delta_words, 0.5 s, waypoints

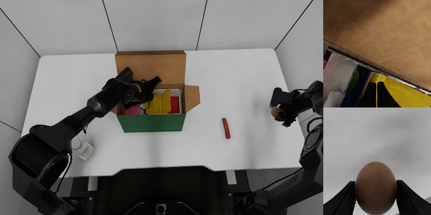R 470 783 340, -3 99 13, 43 -10 90, 43. L -41 715 390, 35 84 41, 75 -52 42, 0. Camera 880, 0 91 42, 100 0 0

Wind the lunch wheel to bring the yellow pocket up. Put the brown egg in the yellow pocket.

R left 63 up 30 near 10 tipaway 1 tipleft 6 close 10 L right 0
